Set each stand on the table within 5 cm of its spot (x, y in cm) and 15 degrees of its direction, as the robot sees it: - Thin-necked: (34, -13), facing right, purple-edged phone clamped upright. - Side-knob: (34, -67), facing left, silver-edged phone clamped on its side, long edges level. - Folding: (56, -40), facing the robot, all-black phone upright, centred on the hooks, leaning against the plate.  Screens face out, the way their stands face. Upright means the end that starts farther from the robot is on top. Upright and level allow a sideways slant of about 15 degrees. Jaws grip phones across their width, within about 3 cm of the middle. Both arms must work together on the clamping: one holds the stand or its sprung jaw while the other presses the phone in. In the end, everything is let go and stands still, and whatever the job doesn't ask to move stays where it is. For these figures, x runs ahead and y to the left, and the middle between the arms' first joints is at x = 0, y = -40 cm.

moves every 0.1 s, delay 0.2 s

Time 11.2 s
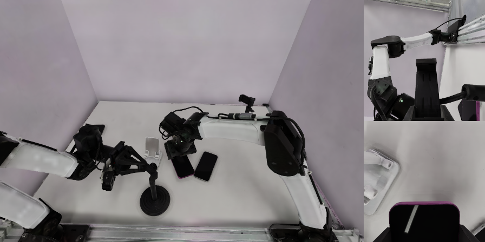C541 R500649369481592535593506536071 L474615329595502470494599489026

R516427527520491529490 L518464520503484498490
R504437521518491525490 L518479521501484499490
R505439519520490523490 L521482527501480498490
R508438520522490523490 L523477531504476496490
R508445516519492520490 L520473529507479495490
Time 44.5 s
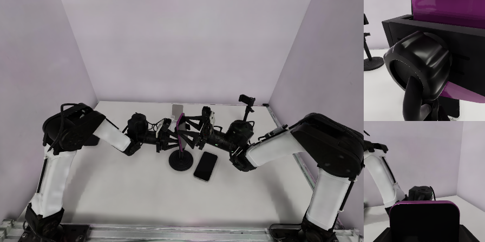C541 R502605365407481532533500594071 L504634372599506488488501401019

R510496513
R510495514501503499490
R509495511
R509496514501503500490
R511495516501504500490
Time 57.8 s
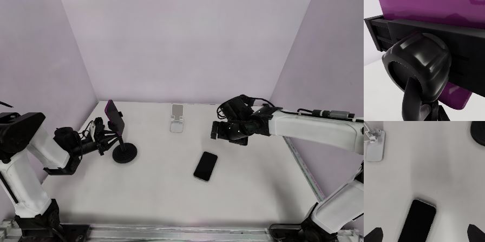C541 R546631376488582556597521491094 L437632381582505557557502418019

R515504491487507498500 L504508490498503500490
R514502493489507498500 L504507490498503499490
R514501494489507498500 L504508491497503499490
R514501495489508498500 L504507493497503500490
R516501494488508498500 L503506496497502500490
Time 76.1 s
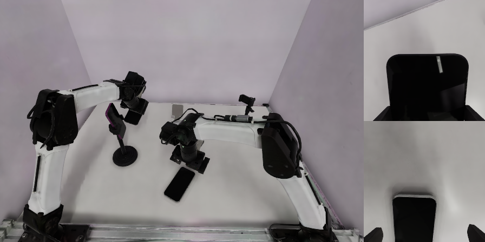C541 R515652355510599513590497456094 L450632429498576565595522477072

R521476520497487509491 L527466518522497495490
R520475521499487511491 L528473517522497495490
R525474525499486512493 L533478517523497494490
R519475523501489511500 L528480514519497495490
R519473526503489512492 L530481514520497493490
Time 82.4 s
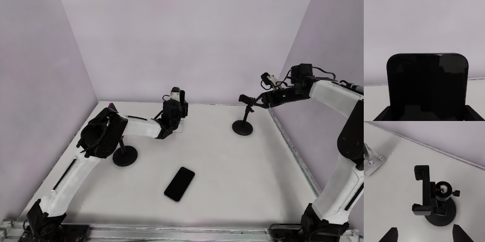C541 R588614415454565560584512552061 L498629437510508599599502489072

R489510515 L499500511
R492506511 L497499508
R494502508 L496500506500500498490
R494501507 L495500505
R494502506 L495502504
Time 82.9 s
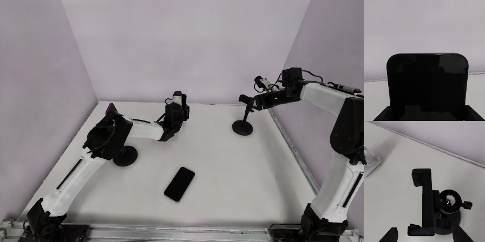C541 R585618418454565560584512552061 L499634438511509599599502489072

R494502505 L495505503
R495502504 L495507502
R497501503 L495508502
R499500502 L495508502
L495508503
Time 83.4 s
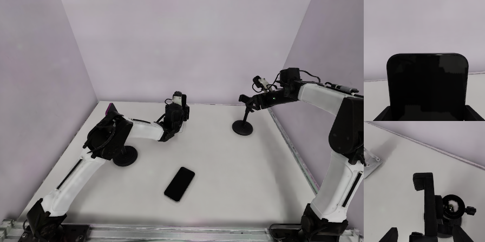C541 R584619419454565561585511552061 L499634438511508599599502489072

L495508503
L495507503
L495507503
L495504503
L496504502
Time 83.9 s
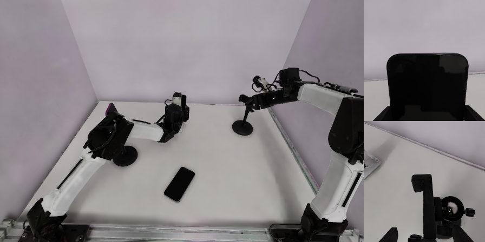C541 R584619420454565561585511552061 L499635439511507599599501489072

L498503501
L499503500
L499503500
L499503500
L499503500
L499503500
L499503500
L499503500
L499503500
L499503500
L499503500
R500500500500500500460 L499503500499499501523
R500500500500500500460 L499502500499499501523
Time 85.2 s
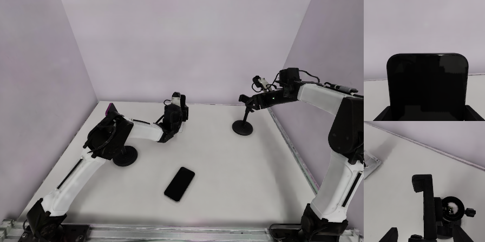C541 R584619420454565561585511552061 L498635439511507599599500489072

R500500500500500500460 L499503500499499501522
R501500500500500499477 L500502500
R501500500500500499477 L502502499
R501500500500500499477 L502501499
L502500499
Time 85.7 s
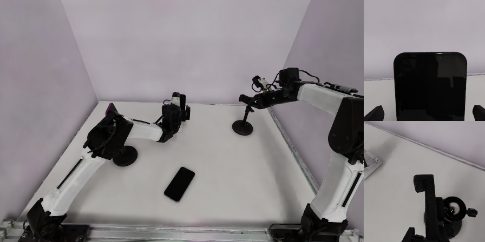C541 R583619420454564561585511552024 L498635439511508599599500489093

R501485499501500500490 L501496489
R501470497502500500490 L500493479
R501456496504500500490 L499489470
R500456498505500500490 L500472477504500497500
R497446496509500500490 L505451476506501494500
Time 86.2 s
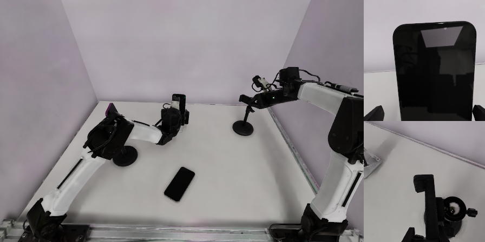C541 R584618418455567559585513551024 L495647436510516598599506489093

R493434495513500500490 L508441475506501493500
R490426494515500500490 L506446473504501494500
R491428497516499501490 L507452480505501494500
R483430488516501501490 L510465478499503497500
R477435480515503501490 L510476475493504501500
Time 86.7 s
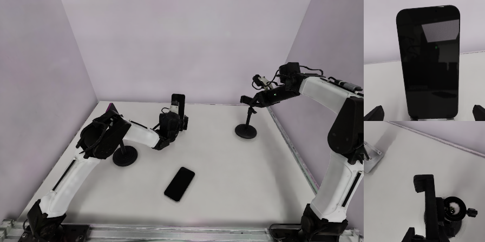C541 R583615415457572554586514549024 L495642428511517598599506488093

R478442479514503501490 L508480476492504502500
R474451473512503502490 L512478474491506502500
R475461472510504502490 L513479473490507502500
R477469472509506501490 L513484472488508503500
R475468471510506501490 L513487468486509504500
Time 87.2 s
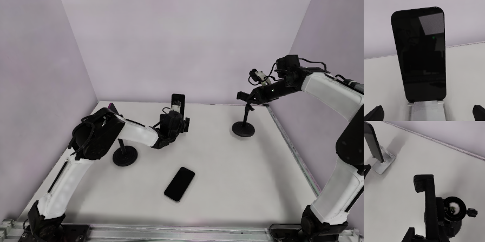C541 R575606407459572556587512549024 L497641421513527595598509484093

R474465471512506502490 L513488466484510504500
R477463473514507503490 L512489465484510503500
R478466474514507504490 L510488464484509503500
R477468477515507505490 L510488462484509502500
R478470481515506505490 L510486463484509502500
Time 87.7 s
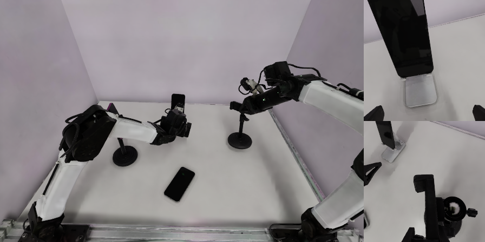C541 R564609391463576553588510546024 L499643412517546587596512474093

R476471482516505506490 L510484461484508501500
R475471481516505507490 L509481461484508501500
R477470483516506508490 L509478462485507500500
R476470481516505509490 L509477460484507500500
R476471482516505510490 L508477459484506499500
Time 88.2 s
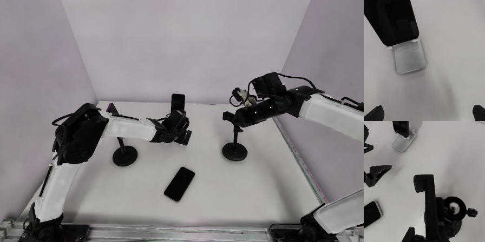C541 R553612377465577553589509546024 L499648400519566573593513465093

R477473482516505510490 L507478459484506499500
R477475481516505511490 L505479457483505500500
R477477481515505511490 L504479456483505500500
R478478482515504512490 L504478456483505500500
R485474494514505512490 L501478452482504501500
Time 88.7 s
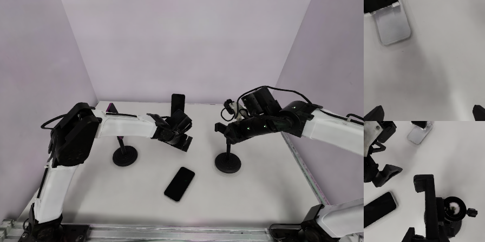C541 R544615362463576554587508548024 L499649387518581556590509458093

R492470506514506512490 L501478453482503501500
R497468515513507511490 L500477455483503501500
R498469516513506510490 L501477466488502499500
R499469516512506509490 L500478470490502499500
R498469515512505509490 L500478473492502499500
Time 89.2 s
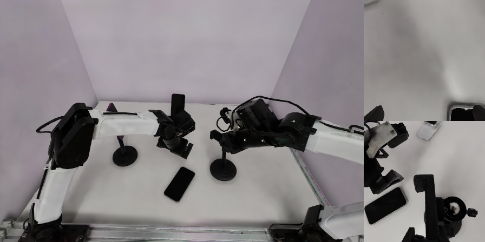C541 R540616355462574555587509549024 L498650373514592536589504454093

R497471514511504509490 L502476475493502498500
R496474512510503508490 L504475477494502497500
R495481509507502507490 L505475480495502497500
R494489507505501504490 L505474482495501497500
R495494504502500503490 L505474483496501497500
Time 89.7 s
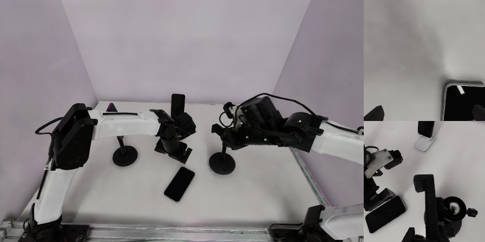C541 R540611358460568562588510546024 L496651366511596525589502454093

R497498502 L505476482496502497500
R498500501 L504480482496502498500
R498501499 L504480485497502497500
R498501499 L505479489499502497500
R499502499 L506479492500502496500
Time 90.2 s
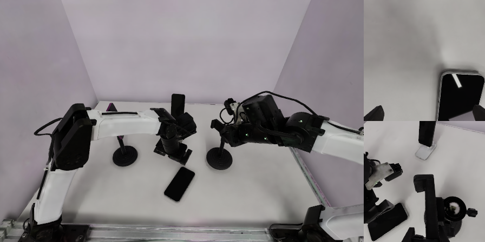C541 R539609359459564565588511545024 L496650362509598520589501454093

R499502499 L506479493501502496500
R499502499 L507479493501502496500
R499501499 L506479494501502496500
R499501499 L506480495501501496500
L504483497501501497500
L502490499
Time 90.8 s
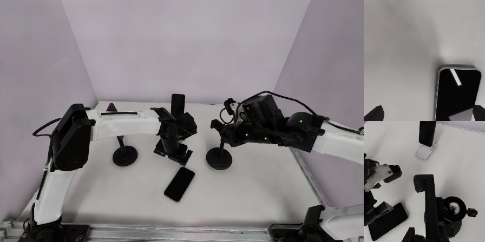C541 R539609359459564565588511546024 L496648361510598519588500453093

hold
L499504499
L499505499
L499505500
L500505500
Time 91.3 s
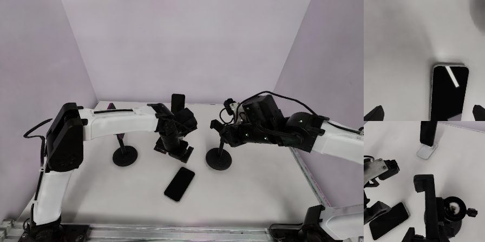C541 R539609359458564564588512546024 L497643360513597520588498453093

L500504500
L500504500
L500504500
L500504500
L500504500
R501508501 L500504500
R501515501501501499490 L500504500
R501516501 L500504500
R502519501 L500504500
R501516501 L500504500
R500513502 L500503500
R500510503
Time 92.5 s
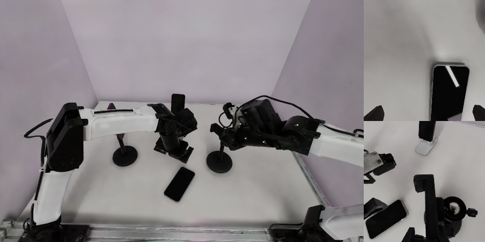C541 R539613358459566563588511546024 L497644360513597520588498453093

R500509503
R500509503502502501490
R501510502
R501511502
R501509502
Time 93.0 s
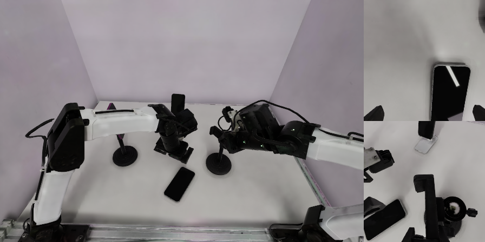C541 R539616358459565563588511546024 L497644360512597519588498453093

R501507502
R501504502
R501503502
R501504502
R502504501
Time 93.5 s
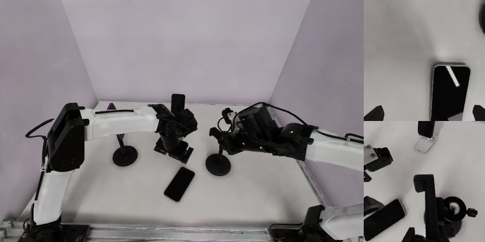C541 R539618358459565563588511546024 L497644360512597519588498453093

R502504501
R501502501
hold
hold
R502502500
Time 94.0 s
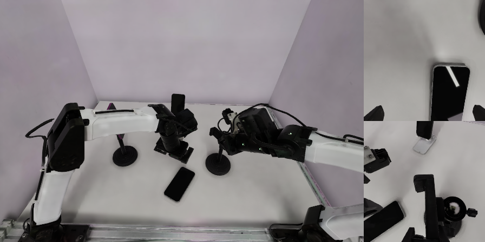C541 R539619359459564565589511545024 L498644360512597520588498453093

R501501499
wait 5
R501501499499500499537
R501501499499500499537
R501501499499500499533
R502506496497498498500
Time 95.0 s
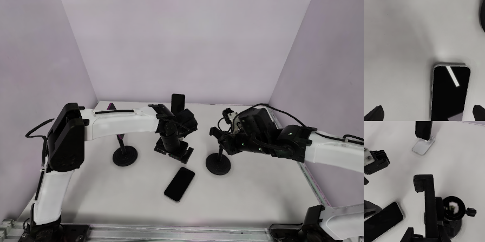C541 R539618360460563567589511544042 L497644360512597519588498453093

R502508494496498497500
R502509494496498497500
R501508494496498497500
R507498485496498498500
R513486477497498499500
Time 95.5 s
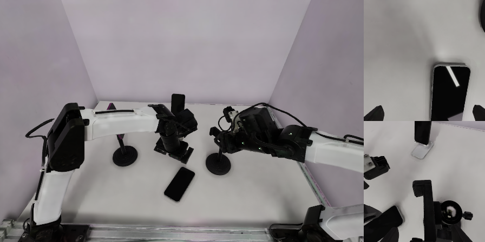C541 R539617360460562568590511543059 L497644360512597519588498453093

R515476477499498503500 L509508492499501501500
R513471480500497507500 L518517484498503502500
R508482488499498506500 L519517484498503502500
R505490496499497508500 L524519482498503502500
R504491503500496512500 L528515484499502501500
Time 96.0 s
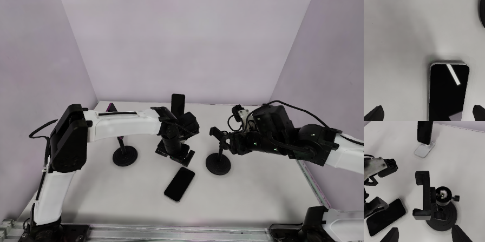C541 R544610354456561566588513546059 L499648357510598517587500451093

R504492505501496512500 L525507490
R503493505505493515500 L516502494
R500495505508490516500 L505497499
R502500506513488517500 L502493505501498499500
R502499505517486518500 L502492505
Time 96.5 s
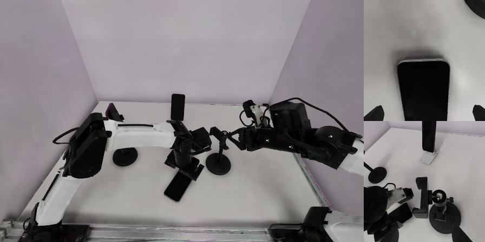C541 R548606354447553566585524547059 L507655350508599514584501446093

R501499503522484516500 L502492506
R501497502525483514500 L501492506
R503498503527482511500 L500494505
R505498503529482508500 L498498502
R506501505528480505500 L497500501
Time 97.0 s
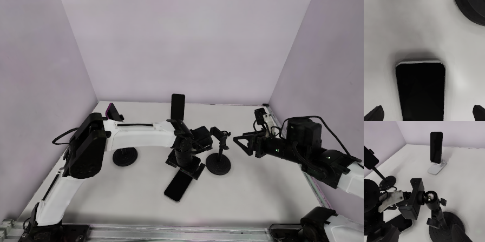C541 R553611357433533567575530559059 L508654350510598515584500446093

R505504507528477501500 L498500501
R502508510524474499500 L498500502
R499510509522473498500 L499500502
R495503501519476498500 L499501502
R493497499518476499500 L500501502
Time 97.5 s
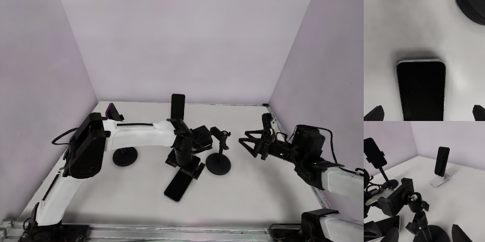C541 R559617363422516560562519576059 L508653350509598515585500447093

R492491500518478500500
R494495505515480500500 L500500502
R496499503511484500500
R497499500510485500500
R497499500509486500500
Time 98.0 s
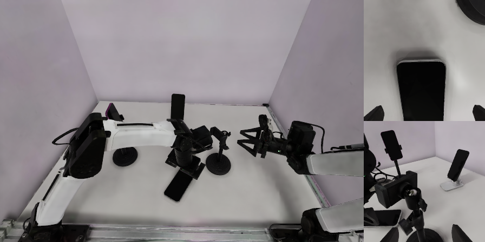C541 R558621366410511542543509590059 L508654350509598515585500447093

R497502501508487501500
R497505502506487501500
R497506501506487501500
R499503500505490500500
R500501498504493500500
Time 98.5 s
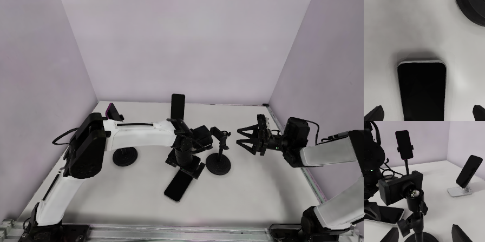C541 R556622368405507530530503595059 L508653350509598515585500447093

R501502496502496500500
R501503497
R501504498
R501504498
R501504499
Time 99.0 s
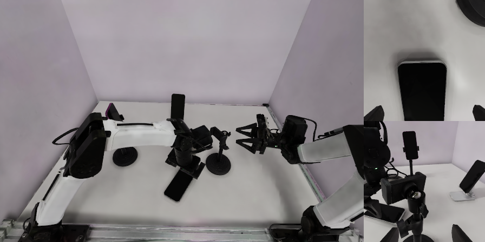C541 R556621368403506524524498597059 L508653351509598515585500447093

R501504499
R501503500
hold
hold
hold
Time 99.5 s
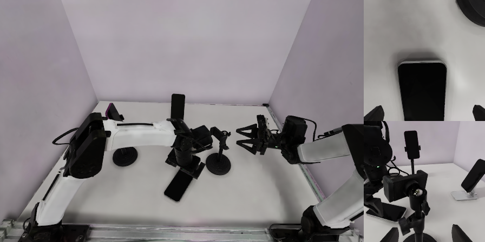C541 R556622368403506523523499597059 L508653351509598515585500447093

hold
R489500501501496500500 L498511501501499500500
R480500501500493501500 L497519502
R478501500500493501500 L497521503
R476500497501492501494 L497523503
R479497497501493501494 L500521504
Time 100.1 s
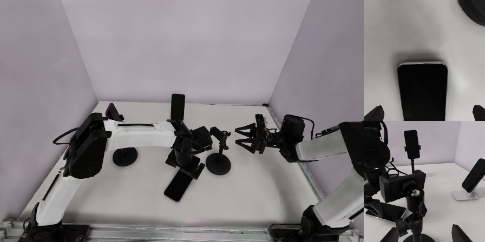C541 R553623369402506519519500598059 L507656351508598515585501447093

R481495499501493501495 L499520503
R484496499501494500500 L499518501
R486497497500495500488 L499516501
R486499496499495500489 L500515501
R486501496499495500493 L499515501
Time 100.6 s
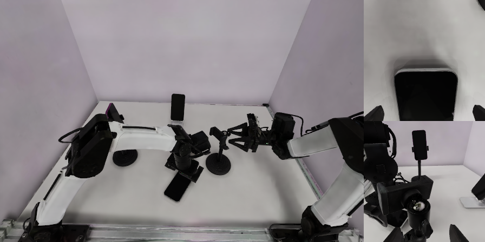C541 R548623370401506513513499599052 L507661351509598516585501448093

R486502496499495500500 L498516500
R486501496499495500500 L498516500
R489500496500496500500 L498513500
R492500496500497500500 L498510500
R495500496 L497508499
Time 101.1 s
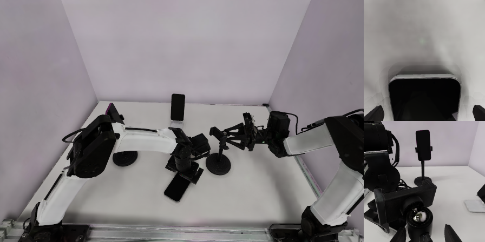C541 R545623370401506509509499600043 L507664352509598516585501448093

R495500496 L497507499
R495500496 L497507499
R495500496 L498505500
R496500497
R498500498
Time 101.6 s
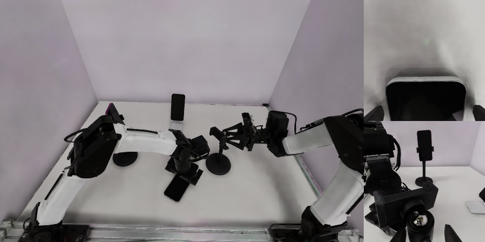C541 R544623369400506508508499600043 L507666351509598516585501448093

hold
hold
hold
hold
R500500500500500500460 L499500499500499500460
R500500500500500500460 L499500499500499500460
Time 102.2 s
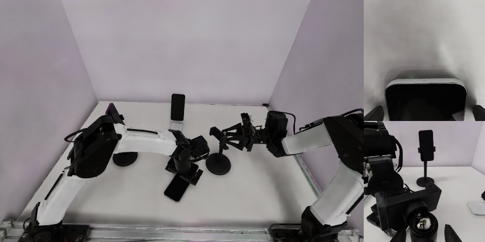C541 R543623369400506507507499600043 L507666352509598516585501448093

R500500500500500500475 L499500499500499500460
R500500500499500500476 L499500499500499501460
R500500500499500500476 L499500499500499500460
L499500499500499500460
L499485499
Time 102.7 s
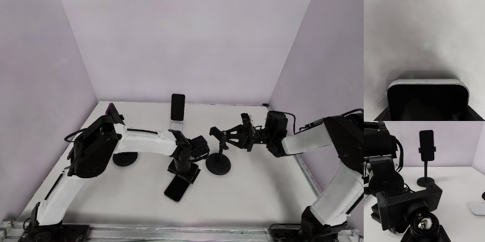C541 R543623368400506506506499600026 L507666352509598516585501448071

L500470500501499499490
L501456500501500498490
L503441502504501494490
L508429504507502490490
L511427506509503488490
L513430508514505486490
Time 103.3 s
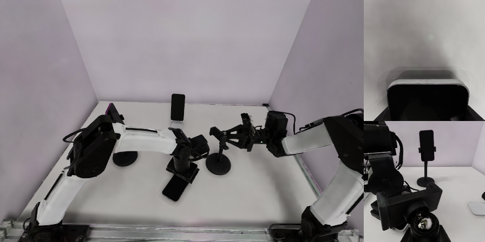C541 R543623368400506506506499600026 L505663351506599516586503449071

L515438510517506485490
L516444510521508483490
L518447512524509482490
L523444513527510479490
L528438513529511477490
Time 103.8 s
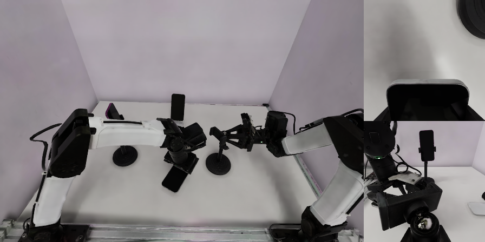C541 R543623368400506506506499600026 L505649354516595528585501448071

L530432512530510475490
L530428513531509474490
L528424513531507474490
L526422512531506473490
L524432510525505477490
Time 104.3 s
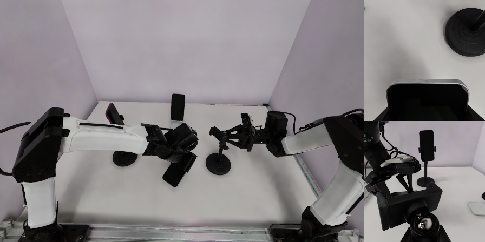C541 R543623369400506506506499600026 L507639357535579550580502440071

L523429509525504476490
L522426508526503475490
L521425507528502474490
L522422507529501472490
L521428506523501475490
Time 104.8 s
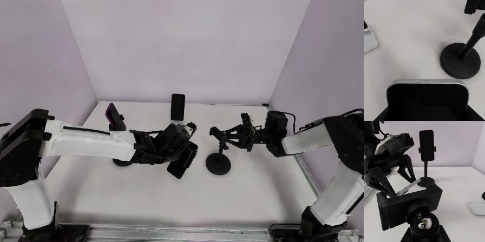C541 R543623369400506506506499600026 L509631360546563563579504439071

L522428508523501474490
L522427508524500474490
L525428508525500473490
L526432508524500473490
L526440506522500476490
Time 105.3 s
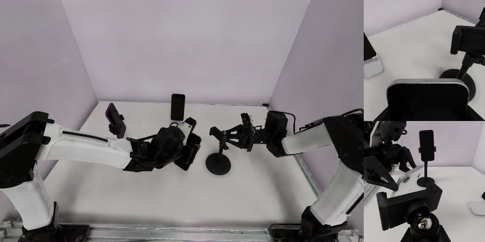C541 R543623368400506506506499600026 L512622363554540574580503440071

L523452504519501479490
L520457502517501482490
L518457500515501483490
L517457499514501484490
L516457499514501484490
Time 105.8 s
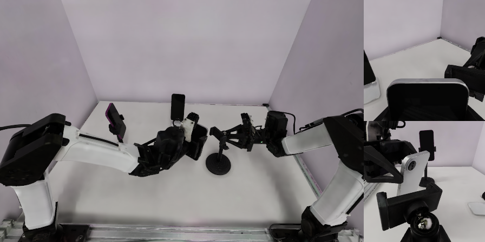C541 R543623369400506506506499600026 L518615367558519580581502441071

L517456498514502483490
L516456497512502484490
L513455496510502485490
L511453495509502486490
L511453494509502487490
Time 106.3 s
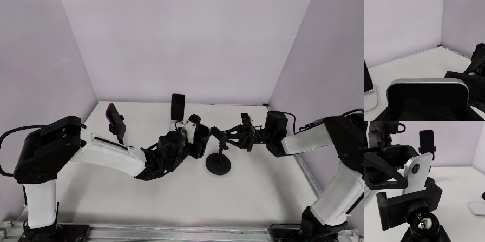C541 R543623369400506506506499600026 L521616369558511581581502442071

L511455494508502488490
L511456494508503488490
L510460494507503489490
L505471496505502491490
L502482497503501495490
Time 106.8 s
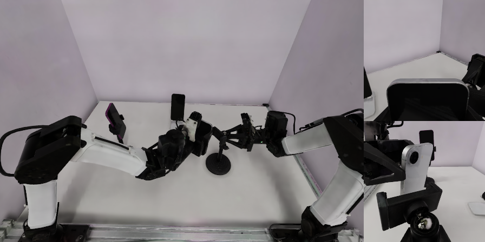C541 R543623369400506506506499600026 L523610368558504581581500442071

L500490498501501497490
L500494499
L500496499
L500496499
L499496500
